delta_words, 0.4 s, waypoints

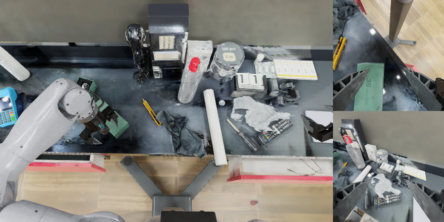R 453 635 238, -29 55 78, 93 -1 36, 82. L -223 817 221, 22 96 -17, -63 1 -78, 83. Camera 899, 0 94 35, 100 0 0

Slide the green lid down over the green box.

L left 7 down 15 away 61 tipnear 2 cw 3 tipright 2
